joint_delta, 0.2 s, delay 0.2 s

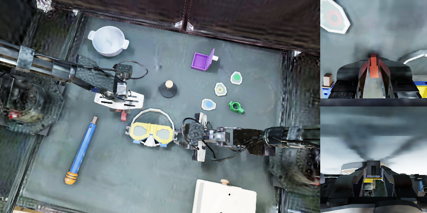R joints -4 14 53 -13 -34 6, -2 -55 21, -7 81 -58, -100 -9 0, 26. L joints 12 9 34 -1 46 -84, 54 150 18, 0 -1 -100, 9 -100 1, 9. Camera -101 -10 727, 26 5 -96, 21 -98 1

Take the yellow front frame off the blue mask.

R500500500500500500474 L499504503502501498517
